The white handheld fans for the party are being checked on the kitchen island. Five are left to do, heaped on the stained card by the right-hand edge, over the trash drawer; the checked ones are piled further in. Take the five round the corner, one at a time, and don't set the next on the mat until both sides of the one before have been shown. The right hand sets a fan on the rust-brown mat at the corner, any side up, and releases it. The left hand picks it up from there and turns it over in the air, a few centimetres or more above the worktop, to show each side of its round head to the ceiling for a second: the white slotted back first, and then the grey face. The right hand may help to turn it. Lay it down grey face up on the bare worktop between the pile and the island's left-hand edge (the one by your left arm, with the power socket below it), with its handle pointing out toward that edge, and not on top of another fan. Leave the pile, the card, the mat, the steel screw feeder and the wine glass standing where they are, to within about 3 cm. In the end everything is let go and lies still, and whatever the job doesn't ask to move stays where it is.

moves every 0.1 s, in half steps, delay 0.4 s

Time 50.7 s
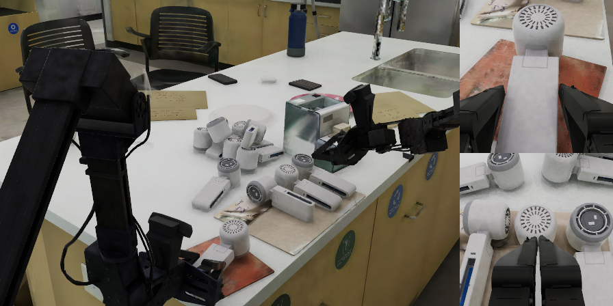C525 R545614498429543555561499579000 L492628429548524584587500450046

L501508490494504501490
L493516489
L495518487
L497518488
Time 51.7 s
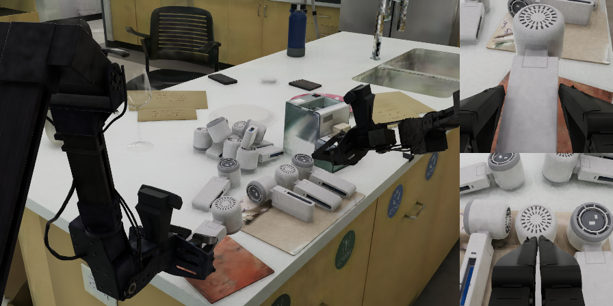C525 R546614498429543555561499579010 L489621432548522585587501451046

R507522495497506492507 L512566481493502505490
R507534491493508487500 L514568484493502505490
R508542487492510483500 L512566483495500505490
R502540484492508483500 L512564481495500505490
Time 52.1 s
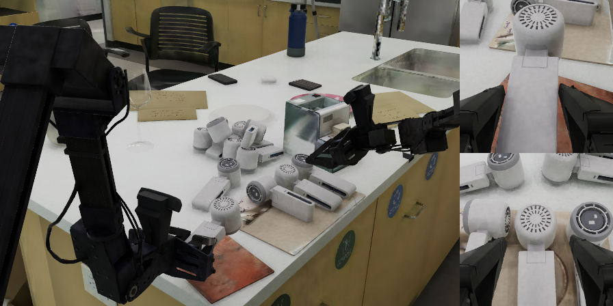C525 R546614498430544556562498579061 L489623432546521586588500452046

R500534484494508483500 L512562481494502503490
R499520488495506487500 L508552483494502503490
R499512492497504492500 L504548482494502503490
R497500496 L504540482494502503490
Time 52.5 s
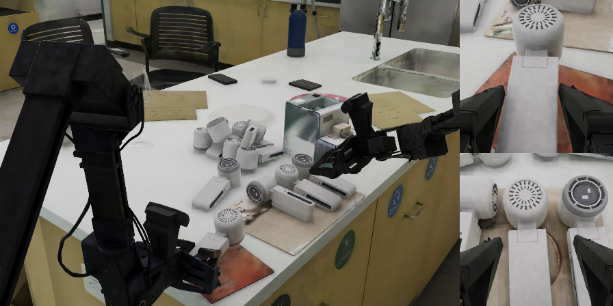C525 R549623497438553558566496575061 L491629432545521587589502454046

R493494495 L502534482494502503490
R493490495 L502532482494502503490
R491492495 L502532480494504503490
R491490495 L502532480494504503490
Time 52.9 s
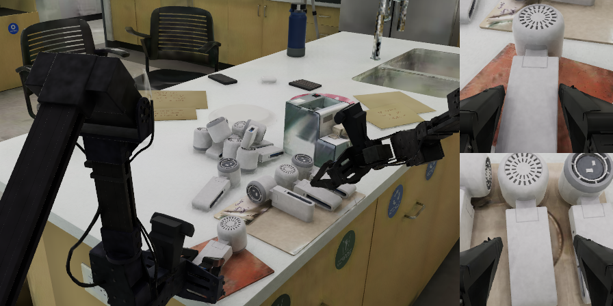C525 R550627496443558559568493573061 L492632432545521587589502454046

R491490495 L500532482494504503490
R491490495 L500534482494502503490
R490490497 L500534482494502503490
R490490497 L500532480494504503490
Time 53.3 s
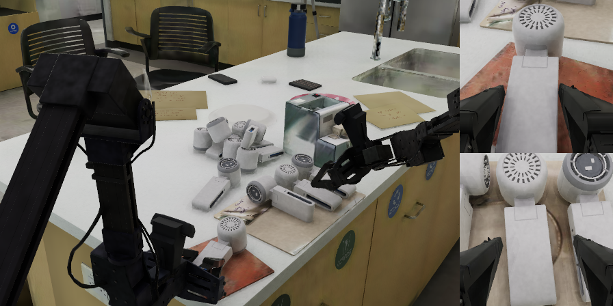C525 R550627496443558559568493573061 L492632432544521587589502454046

R492490497 L502532480493504505490
R494490497 L500532480493504505490
R494492497 L500532480494504503490
R494490497 L500532480494502503490
R494490497 L500532482494502503490
R494492497 L500532480494504503490
R494492499 L500532480494504503490
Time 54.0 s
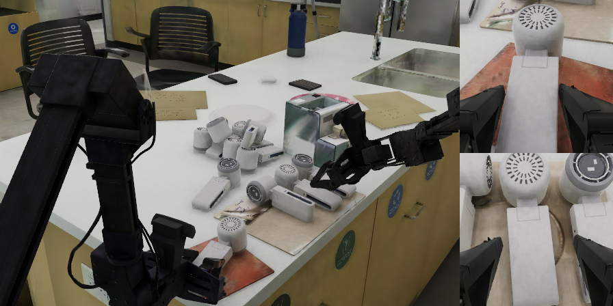C525 R550627495443558558568493573061 L492632432544521587589503454046

R494492499 L500534480492504503490
R494492499 L502534480492502503490
R494492499 L500534480492502503490
R494492499 L498532482494502503490
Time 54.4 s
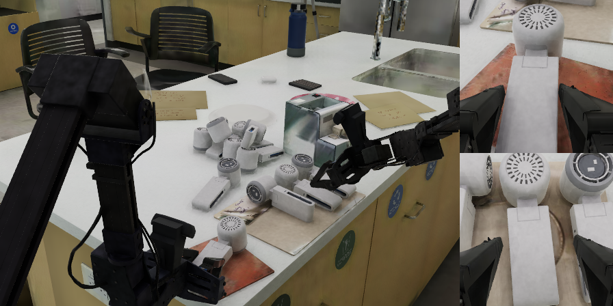C525 R550627495443558558568493573061 L492632432544521587589503454046

R496494500 L500532480494504503490
R496494500 L500534480492504503490
L500534480492502503490
L500534480492502503490
